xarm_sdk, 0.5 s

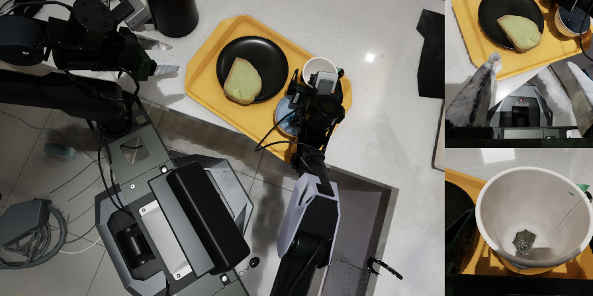R 486 160 76, 67 66 -34, 71 -71 1, 100. L 164 311 246, 78 -11 -62, 7 -96 26, 65. Camera 112 -12 812, 10 18 -98, 87 -49 0
right.set_servo_cartesian([486.1, 160.2, 75.6, 178.9, -70.1, 46.1])
right.set_gripper_position(841)
left.set_servo_cartesian([163.7, 311.1, 246.2, 157.5, -48.2, 21.3])
left.set_gripper_position(549)

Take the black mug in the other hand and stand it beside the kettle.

right.set_servo_cartesian([486.7, 160.8, 73.5, 178.9, -69.9, 46.2])
right.set_gripper_position(590)
left.set_servo_cartesian([163.7, 311.1, 246.2, 157.5, -48.2, 21.4])
left.set_gripper_position(546)
